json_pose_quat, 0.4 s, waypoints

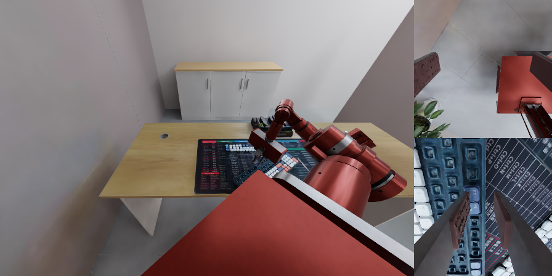R 295 -549 58, 11 -1 -99, 99 -8 11, 24. L 445 412 78, -2 0 -100, 0 -100 0, 94. Base. Head -40 40. Camera 93 -36 631, 59 -49 -64, -65 -76 0
{"right": {"position": [0.295, -0.549, 0.058], "rotation": [0.042, 0.734, 0.677, 0.036], "gripper": 0.024}, "left": {"position": [0.445, 0.412, 0.078], "rotation": [0.002, 1.000, 0.000, -0.008], "gripper": 0.094}, "base": [0.000, 0.000, 0.000], "head": [-0.696, 0.698]}

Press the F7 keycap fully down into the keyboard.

{"right": {"position": [0.298, -0.550, 0.053], "rotation": [0.043, 0.734, 0.677, 0.035], "gripper": 0.022}, "left": {"rotation": [0.003, 1.000, 0.000, -0.008]}, "base": [0.000, 0.000, 0.001], "head": [-0.695, 0.696]}
